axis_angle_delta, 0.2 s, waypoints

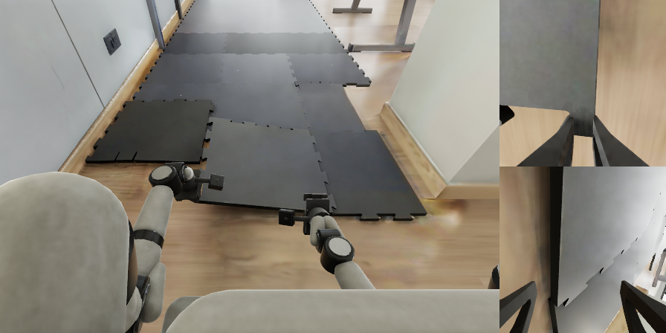R 517 -130 99, 77 0 -63, 63 1 77, 74. L 558 238 100, 15 -10 -98, -99 0 -15, 15. Base. Camera 64 60 753, 70 0 -71, 0 -100 0

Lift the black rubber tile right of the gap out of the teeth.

right position: 0.0 0.0 0.0; rotation: 0.26 0.90 0.36 0.1; gripper: 7.4
left position: 0.8 0.4 1.3; rotation: 0.10 -0.90 0.43 1.4; gripper: 0.0
base: 0.0 0.0 0.0
